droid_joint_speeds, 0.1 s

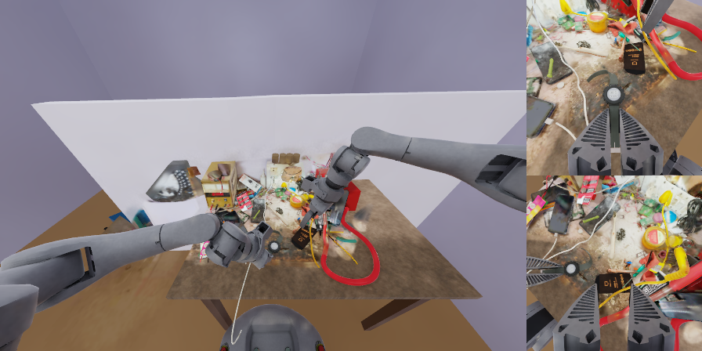R joints 27 -60 -83 -109 116 -74 -31, 472 -168 116, 13 17 -98, 65 -76 -4, 72. L joints 13 54 70 -135 -101 49 58, 372 15 27, 35 -30 -89, -66 -76 0, 19. Base. Camera 54 26 663, 82 0 -58, -1 -100 -2

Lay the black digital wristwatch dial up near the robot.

[0.06, 0.09, -0.06, 0.05, 0.00, -0.03, -0.07, 0.38, 0.01, -0.01, 0.01, 0.02, 0.03, 0.00, -0.02, 0.89, 0.000, 0.000, 0.00]
